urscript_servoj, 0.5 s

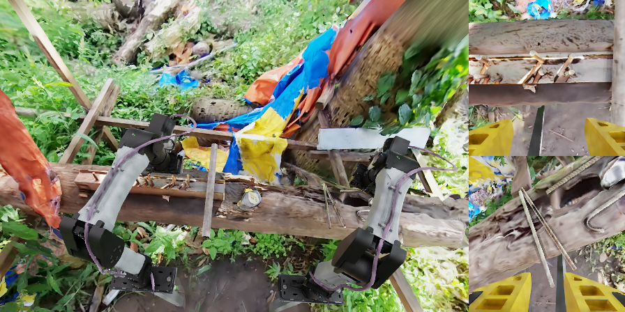R joints -27 86 87 -73 -3 4, 286 -418 216, 28 -8 -96, -50 -86 -7, 25. L joints -14 86 90 -77 -4 -13, 303 216 232, 29 -1 -96, -1 -100 0, 53. Camera -135 -11 971, 56 1 -83, 6 -100 2
servoj([-0.4759, 1.5072, 1.5107, -1.2779, -0.0528, 0.0691]) # right
rq_move(187) # right
servoj([-0.2455, 1.4979, 1.5664, -1.3455, -0.0674, -0.2278]) # left
rq_move(113) # left

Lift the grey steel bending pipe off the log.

servoj([-0.6921, 1.9788, 1.6875, -1.2330, 0.0311, 0.5813]) # right
rq_move(190) # right
servoj([-0.5150, 1.9118, 1.7067, -1.3205, -0.0195, -0.5504]) # left
rq_move(116) # left
